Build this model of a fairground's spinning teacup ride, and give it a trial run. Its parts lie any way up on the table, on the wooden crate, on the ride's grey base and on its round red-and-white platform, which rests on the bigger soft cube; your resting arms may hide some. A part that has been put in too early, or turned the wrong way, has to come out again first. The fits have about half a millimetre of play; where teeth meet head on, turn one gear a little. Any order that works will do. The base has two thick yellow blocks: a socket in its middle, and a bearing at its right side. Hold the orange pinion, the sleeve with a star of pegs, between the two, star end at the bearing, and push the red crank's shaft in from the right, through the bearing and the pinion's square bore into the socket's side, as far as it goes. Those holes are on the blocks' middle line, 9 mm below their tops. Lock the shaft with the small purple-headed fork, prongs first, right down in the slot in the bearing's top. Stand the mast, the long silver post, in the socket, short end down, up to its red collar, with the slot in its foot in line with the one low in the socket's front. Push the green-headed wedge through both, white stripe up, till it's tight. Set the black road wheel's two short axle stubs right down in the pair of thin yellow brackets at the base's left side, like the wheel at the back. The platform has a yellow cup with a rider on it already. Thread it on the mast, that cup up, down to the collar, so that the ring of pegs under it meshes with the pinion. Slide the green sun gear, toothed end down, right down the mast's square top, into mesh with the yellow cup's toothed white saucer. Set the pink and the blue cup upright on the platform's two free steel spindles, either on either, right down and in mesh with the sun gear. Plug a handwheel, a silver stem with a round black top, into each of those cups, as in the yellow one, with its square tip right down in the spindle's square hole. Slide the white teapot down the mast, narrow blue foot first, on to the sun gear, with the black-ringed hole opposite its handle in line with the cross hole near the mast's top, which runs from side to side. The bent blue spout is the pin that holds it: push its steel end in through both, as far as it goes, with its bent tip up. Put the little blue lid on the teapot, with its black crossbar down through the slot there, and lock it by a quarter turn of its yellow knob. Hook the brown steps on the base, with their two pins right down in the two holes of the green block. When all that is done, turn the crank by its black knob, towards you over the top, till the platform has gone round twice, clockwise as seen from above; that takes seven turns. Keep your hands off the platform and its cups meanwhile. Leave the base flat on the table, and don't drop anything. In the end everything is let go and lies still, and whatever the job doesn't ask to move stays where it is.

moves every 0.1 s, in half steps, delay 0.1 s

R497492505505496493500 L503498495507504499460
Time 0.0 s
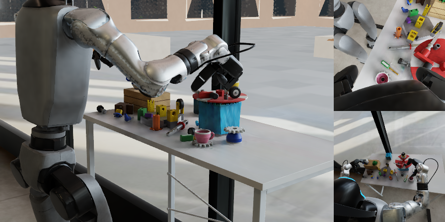C512 R525549566442570542554494584095e494536512 L455545637528571435588507546096e402534615

R494486511509494489500 L508496488513506497460
R487470519518488479500 L514494477524512495460
R486460526525484470500 L518492469534516494472
R481452530531480465500 L523492459546522492483
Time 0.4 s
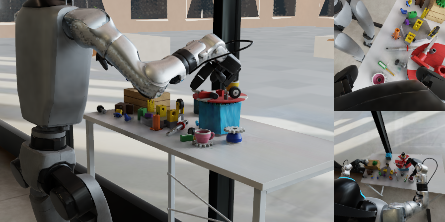C512 R523545569447572545548482586095e494537512 L457544634527577442591500542053e401535614

R479450531531480465500 L527492452552526489492
R486466520521486476500 L534496441563532487500
R492482509511492488500 L537502436569534485500
R497494503 L540510430575536485500
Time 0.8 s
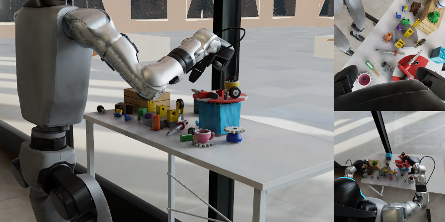C512 R521540573454573550538465586095e493538512 L461544627526589463595484526046e399537612

R498496501 L542516429575536485500
R498496501 L542526429576538484500
R498496501 L542534429576538484500
L539544429578538485500
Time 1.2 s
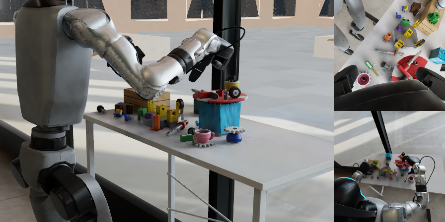C512 R521539573454573550537464586095e493538512 L468549615532595502595469491046e400541608

L539550429575536485500
L536558432572536488500
L534562433569534488500
L530562437562532489500
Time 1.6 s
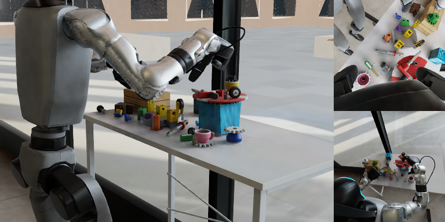C512 R521539573454573550537464586095e493538512 L475558605544584533586471459046e402545604

L528562441556528488500
L520552453544522493500
L515542460534518494500
L511534464527516495500
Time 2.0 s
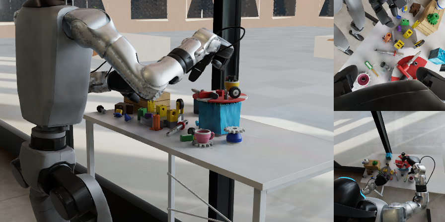C512 R521539573454573550537464586095e493538512 L479566599553570548579480442046e406547602

L508536464522514494500
L505538469520512496500
L505536472520510496500
L506534471520512496500
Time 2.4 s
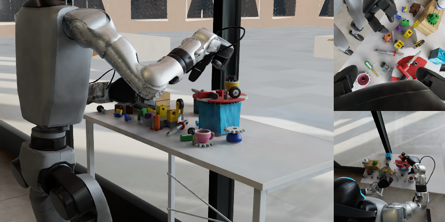C512 R521539573454573550537464586095e493538512 L482572595559560554574487433046e414545605

L506534471521512497500
L505532475519512497500
L506528479517510495500
L504516486511506498500
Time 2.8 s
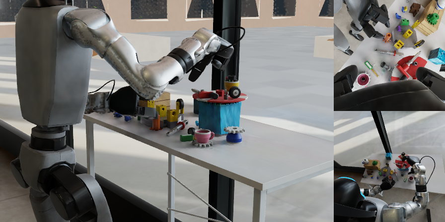C512 R521539573454573550537464586095e493538512 L483577593563554556570493429046e419545603

L502506490506504498500
L499502493
L499502493
L499502493
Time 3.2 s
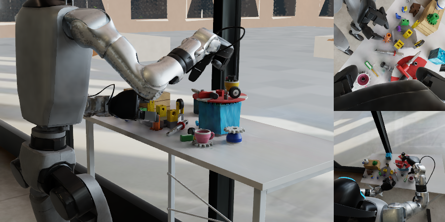C512 R521539573454573550537464586095e493538512 L484578592564551558569495428046e421545602

L498502491
L499502493
L499500496
hold
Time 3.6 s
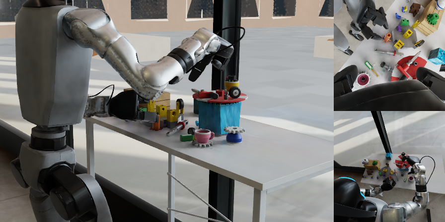C512 R521539573454573550537464586095e493538512 L483578591565551557568495427046e421546602

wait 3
L505504506
L511510512
L514514519
L515514524e521494497
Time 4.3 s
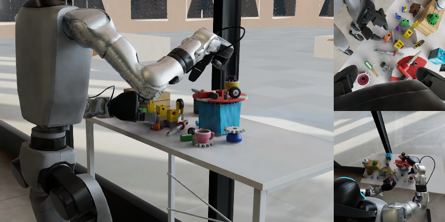C512 R521539573454573550537464586095e493538512 L484579592566550556567495426046e421546601

L510510518e523490502
L508510515
L506512513500498503500
L510510515
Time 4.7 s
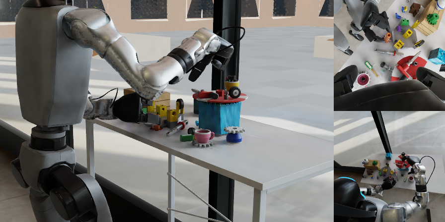C512 R521539573454573550537464586095e493538512 L486581594565551556568495427046e424545601

L509506513
L510504515
L509506513
L509504511e514494498
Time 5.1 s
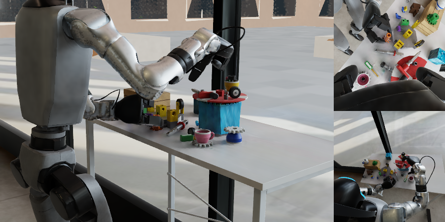C512 R521539573454573550537464586095e493538512 L487582595565551556568495426046e425545600

L505502509e513494502
L502502506501500502460
L501502504501500502460
L502498506503500500467
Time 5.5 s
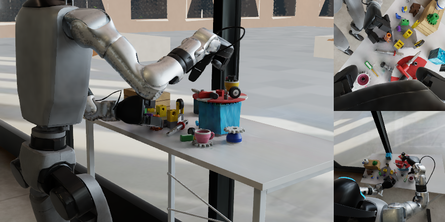C512 R521539573454573550537464586095e493538512 L488583596565551556568495427028e427545599

L502498506502500499484
L501498504502500499484
L501500504500498500484
hold
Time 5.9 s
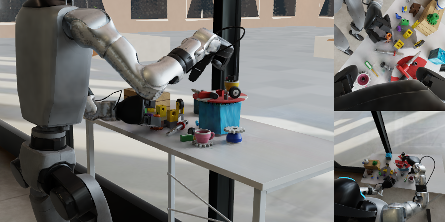C512 R521539573454573550537464586095e493538512 L488583596565551557568495426020e427545600

hold
hold
hold
R501500504497506500460 L500490500
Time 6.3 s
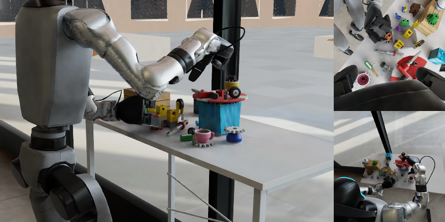C512 R521539573454573550537464586095e493538512 L488583596565551557568495427020e427545600

R501498510493512498460 L500480500
R504498520487522498460 L499472498497500500490
R505502524482528497460 L496470495496502501490
R508510533473540497471 L491468502489498502490
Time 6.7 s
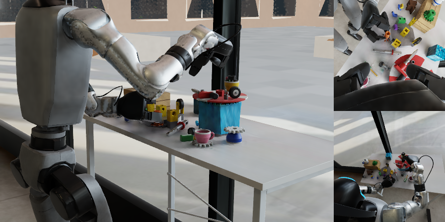C512 R521538576459576551544467583049e494537515 L488578598564552557569494428020e426542604

R510516539469548495483 L488470508483496505490
R513528545466554495493 L483466517473492505490
R514540543465556496500 L481458524464490505490
R513550539466554495500 L476444534453484507490
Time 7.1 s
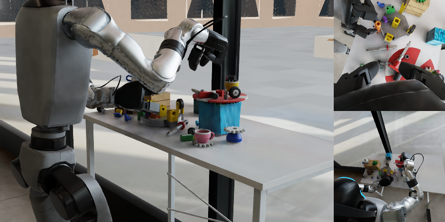C512 R523540585474585547565479573032e496535525 L485573601559560553573488433020e423537611

R515556532466552495500 L473434537443482508490
R515554527471544494500 L469424546433478508490
R516548521475538493500 L466420549426478509490
R513540512481528493500 L465418552422476508490
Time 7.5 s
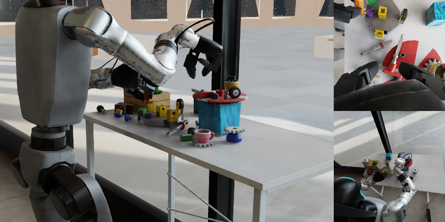C512 R524548591484591539580488559032e496533536 L479564609549578539582474449020e415529618

R512532511483524493500 L467418550422476508490
R510516505489514494500 L467422550423476506490
R508508501493508492500 L467426550423478506490
R507500496496502493500 L470432548426478504490
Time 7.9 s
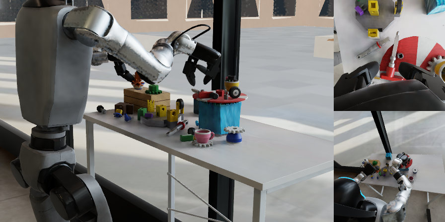C512 R525553593489594533586492551032e494533543 L471552618538592508591465478020e404518622

R506498498498502494500 L470438548429478504490
L473446548436478503490
L473452548442480503490
L476458545449482502490
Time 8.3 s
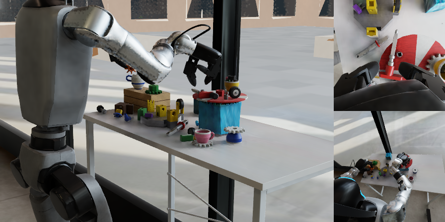C512 R526553593491594532586491550032e494533543 L465542626534590472594467509020e397509622

L476460545452482502490
L480464541459484502490
L482466540464484502490
L490474528480490499490
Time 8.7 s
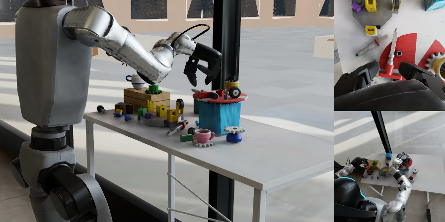C512 R526553592492594532586491550032e494533543 L462539631533582454594475523020e395507621

L495478518493494495490
L499482511500498494490
L499482508
L498486510
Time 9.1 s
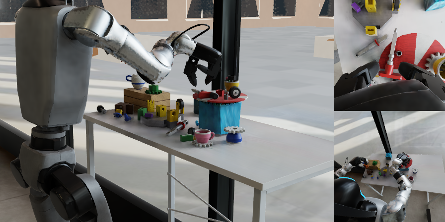C512 R526553592492594532586490550032e494533543 L461537633534579449593477527020e395507621

L499486508
L499488508
L500494506
L500498503
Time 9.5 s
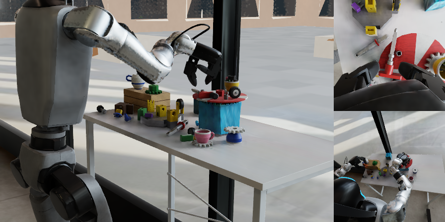C512 R526553592492594532586490550032e494533543 L461536634536579450593476528020e395506621

hold
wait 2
R500512497
R503520495
R503520495
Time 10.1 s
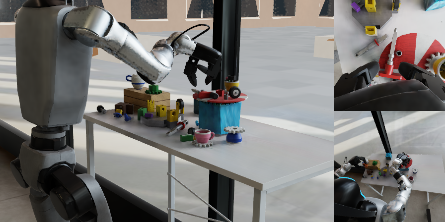C512 R526554592493595532586490550032e493534542 L461536634536579450593475528020e395506621

R503520495
R502520493
R502522493
R500518494
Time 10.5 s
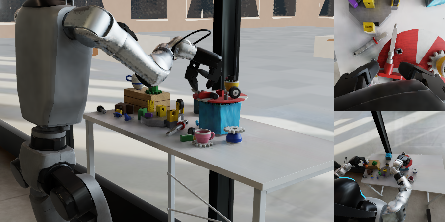C512 R527556591493595532586490550032e493535542 L461536634536579450593475528020e395506621

R502518496
R500518494
R500516497
R499510498
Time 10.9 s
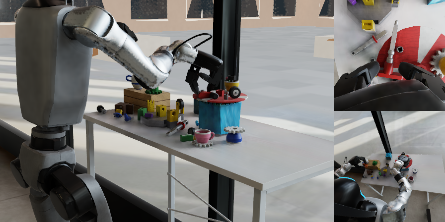C512 R528558591493594532586489550032e492536541 L461536634536579450593475528020e395506621

R497508500500500503469
R497508500500500503469
R497508500500500503479
R499508498500500503491
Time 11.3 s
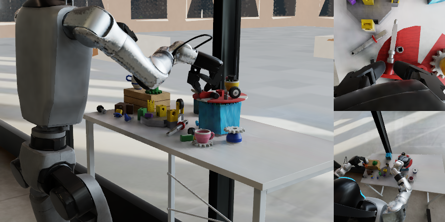C512 R528559591493594532586489550013e492536541 L461536634536579450593475528020e395506621

R496508498500500503491
R497508497500500503491
R497506497
R496506498
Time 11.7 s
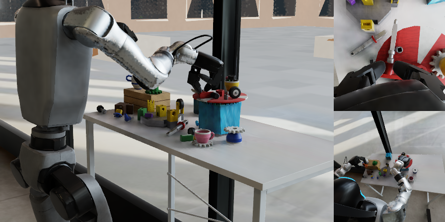C512 R528559591493594533586489549013e492537541 L461536634536579450593475528020e395506621

R496506498
R497506497
R496506498
R496506498
R496506498
R496506498
R497506497498500501527
R496506498498500501527
R496506498498500501519
R500500500500498500513
R501496502500500497509
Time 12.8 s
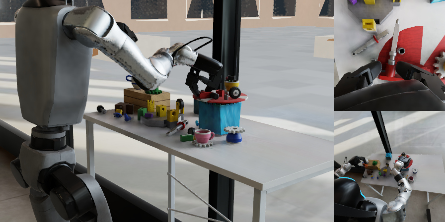C512 R527560590491594532586491550025e491537541 L461536634536579450593475528020e395506621

R501496502502500499507
R501496502500500497506
R504496502500500497505
R503496500500500497505
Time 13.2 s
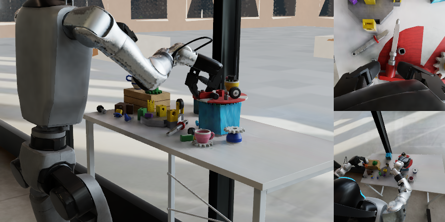C512 R527561590491594532586491550028e491537541 L461536634536579450593475528020e395506621

R503496500502500499505
R501496502
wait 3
R503488497
R503478495
R502466490500498500500
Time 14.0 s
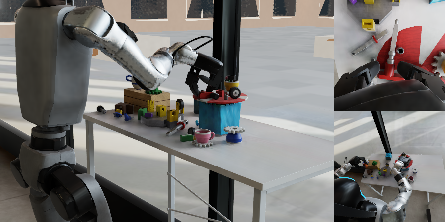C512 R528559590492594532586490550029e492536540 L461536634536579450593475528020e395506621

R501460489
R498456491497482497500
R496454493496468495500
R493452495495450491488
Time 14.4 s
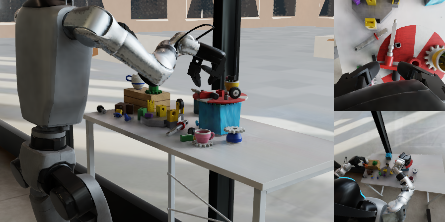C512 R529552588493595532584488554029e495533537 L461536634536579450593475528020e395506621

R489452499495440491488
R489454499495430488492
R487462498494424490500
R487474498494420490500
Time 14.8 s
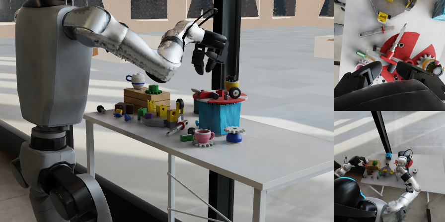C512 R528543587491597525559485579023e499530530 L461536634536579450593475528019e395506621

R486484499495418488500
R487498498496420490500
R490508495496424493500
R492518497498430494500
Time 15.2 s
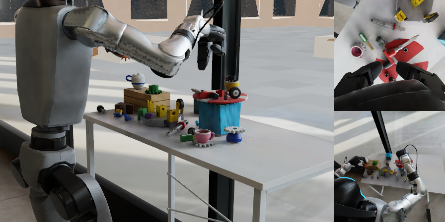C512 R526541586491598515514486598022e502525524 L461536634536579450593475528019e395506621

R493520498498436494500
R493528495498444494500
R495530494497450497500
R496532493499456496500
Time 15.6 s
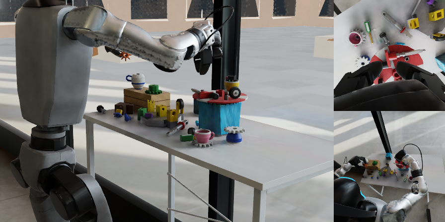C512 R524544586493599510476489596022e503522524 L461536634536579450593475528019e395506621

R496534493497460497500
R496532493499468498500
R498528494499474498500
R499522496500480500500
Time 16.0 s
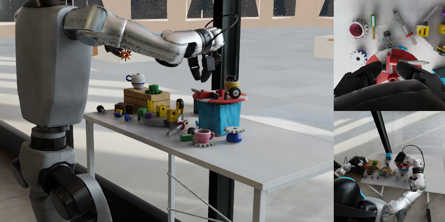C512 R524550585496600507454492588022e503520528 L461536634536579450593475528019e395506621

R497518497500484503500
R499510498501492504500
R499504498
hold
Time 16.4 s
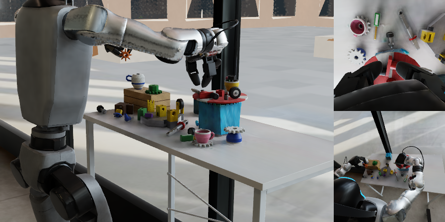C512 R524553584497600505446494584022e503518530 L461536634536579450593475528019e395506621

R497496503
R497496503
R497494503
R497496503
hold
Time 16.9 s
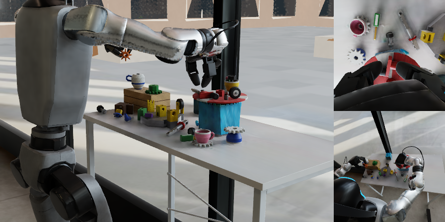C512 R523553584495600506446493584022e503518530 L461536634536579450593475528019e395506621

hold
hold
hold
hold
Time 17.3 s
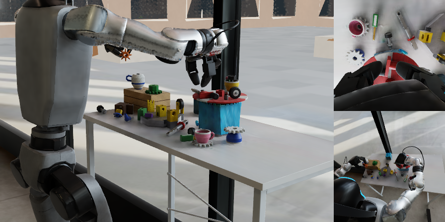C512 R523553584495600507446491584022e503519530 L461536634536579450593475528019e395506621

hold
R500508500
R501516502
R501522502
R502526499
R500522497
R500520500
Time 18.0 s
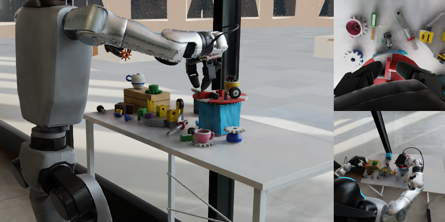C512 R523555585494600508447490584022e503520531 L461536634536579450593475528019e395506621

R500520500
R500520500
R502520499
R500520497
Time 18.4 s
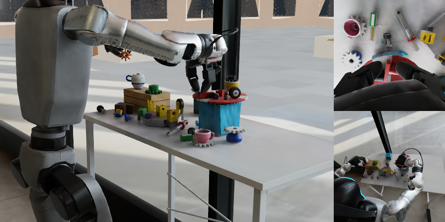C512 R523557585494600508447490584022e503520531 L461536634536579450593475528019e395506621

R500516497
R500512497
R499510498499500498479
R499510498499498498479
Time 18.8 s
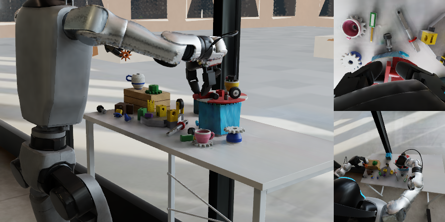C512 R523559585494600508447490584019e503521531 L461536634536579450593475528019e395506621

R498508501499498498487
R500504500
hold
hold
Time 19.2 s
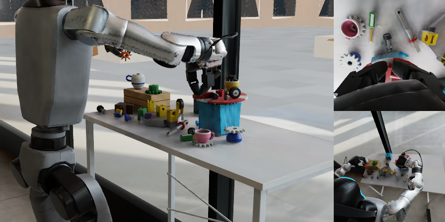C512 R523560585494599508447490584006e503521531 L461536634536579450593475528019e395506621

hold
hold
hold
hold
